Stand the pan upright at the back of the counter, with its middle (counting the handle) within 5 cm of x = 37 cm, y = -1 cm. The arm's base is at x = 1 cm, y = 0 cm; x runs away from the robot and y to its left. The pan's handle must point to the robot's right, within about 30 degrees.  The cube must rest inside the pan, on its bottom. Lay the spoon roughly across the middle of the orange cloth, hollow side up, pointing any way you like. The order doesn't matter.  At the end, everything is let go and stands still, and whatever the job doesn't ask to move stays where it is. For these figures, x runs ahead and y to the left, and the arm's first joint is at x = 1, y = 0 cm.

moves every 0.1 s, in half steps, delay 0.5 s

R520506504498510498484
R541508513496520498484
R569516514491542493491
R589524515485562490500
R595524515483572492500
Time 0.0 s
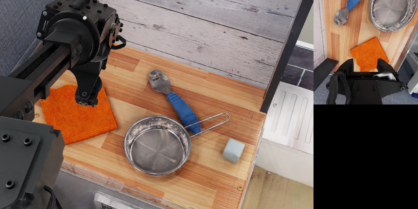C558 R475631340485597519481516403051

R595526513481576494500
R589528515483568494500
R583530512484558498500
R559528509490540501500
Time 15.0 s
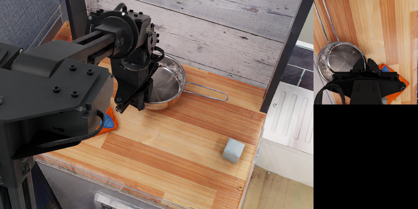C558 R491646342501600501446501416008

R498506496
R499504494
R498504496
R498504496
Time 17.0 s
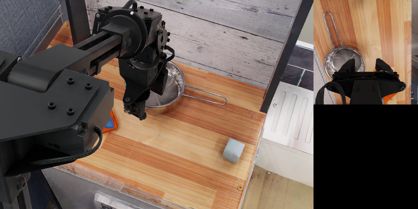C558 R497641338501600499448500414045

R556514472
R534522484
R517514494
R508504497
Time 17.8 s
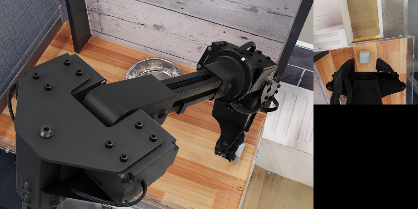C558 R526643322500600499449499414046

R504498498
hold
hold
hold
R498516498
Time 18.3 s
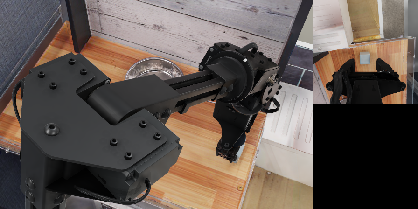C558 R527643322500600499450499414046

R497534496
R495540495
R495540495
R495530495
R495522493
R495512495498498502460
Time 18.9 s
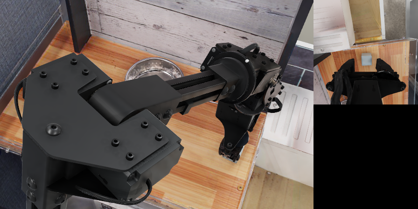C558 R528644323502600501450502413046

R494508497498498502460
R494506497500500502468
R494504497500500502478
R494506497498500502478
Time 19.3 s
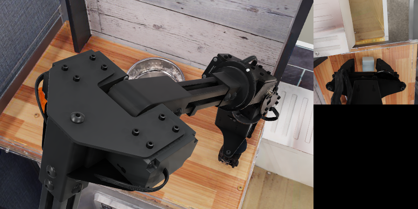C558 R528650323502600501450502413046

R497506496498500502478
R495506495
R496504498
R496504498
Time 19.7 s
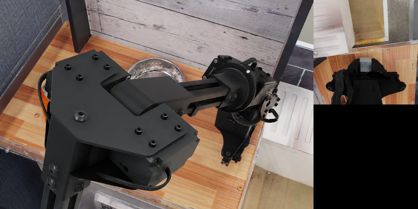C558 R528650323502600501450502413024

R496502498
hold
R498476504
R497452508
R488430519
R482416530
R452440565505498493490
R425474588505498493490
R406492598504494497490
R404494599504492498490
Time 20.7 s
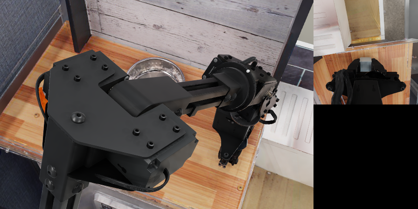C558 R526648321498600498450497413024

R419494585502494498490
R431494574
R451498555
R467502536
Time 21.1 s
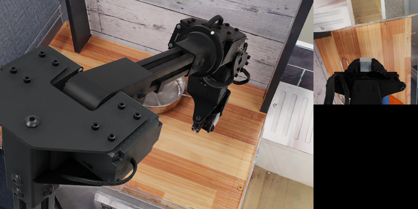C558 R515640333500600499448499415024

R485498520
R497492512
R501490508
R501490506
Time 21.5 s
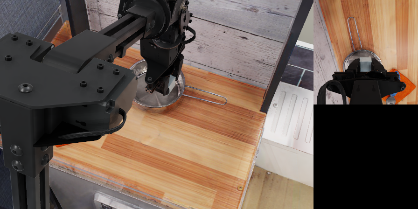C558 R501641348500600500449501414024

R501488508
R501488508
R499490506
R500496502
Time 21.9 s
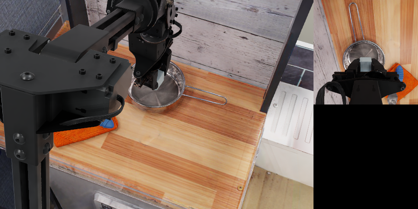C558 R497642350500600500450500413024

hold
hold
hold
hold
R500518500
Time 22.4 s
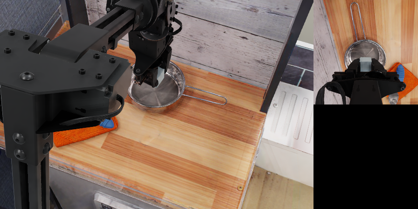C558 R498642351500600501450501414024

R500536500
R498544498
R498542498
R499534494
R498526496
R500516496500500500516
R500510496500498500516
R500506496500498500513
R498506498
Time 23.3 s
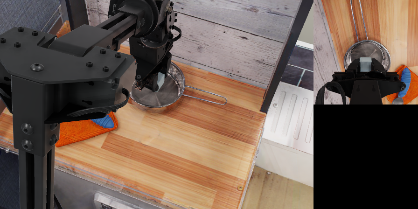C558 R498647352501600502450502414024

R500506498
R500506498
R500504498
hold
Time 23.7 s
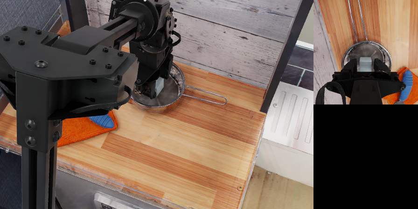C558 R498649352501600501450502414037

hold
hold
hold
R500472502
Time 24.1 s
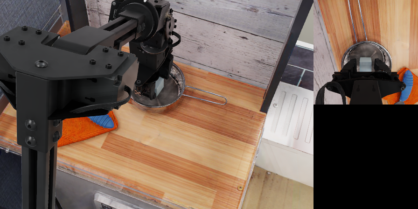C558 R498649352501600502450502414038

R502442504
R502422504
R503404508
R503420506
R502442502
R502468500
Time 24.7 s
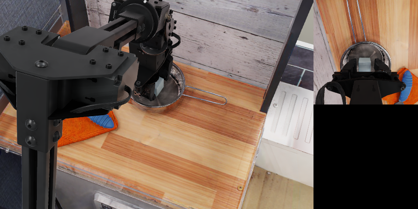C558 R497649351500600499450500414038

R502482502
R500490502
R502490502
R502490502
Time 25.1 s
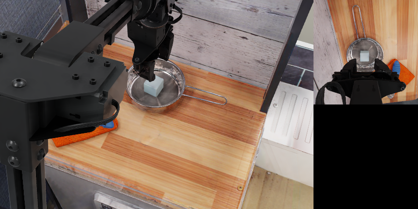C558 R497635351500600499450499413038

R502490500
R502494500
hold
hold
hold
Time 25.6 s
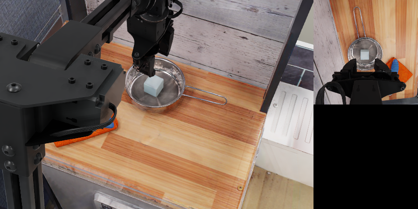C558 R497633351500600500450500413038

hold
hold
hold
hold
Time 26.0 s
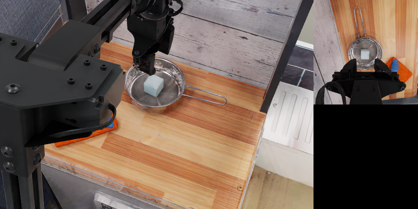C558 R497632351500600500450500413038

hold
hold
hold
hold
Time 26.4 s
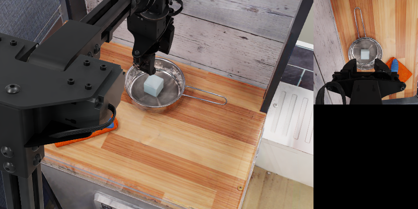C558 R497632351500600500450500413038

hold
hold
hold
hold
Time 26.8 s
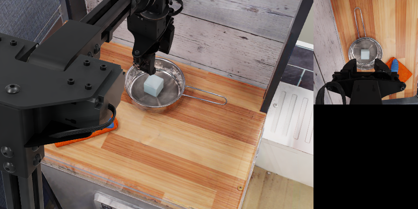C558 R497632351500600500450500413038

done
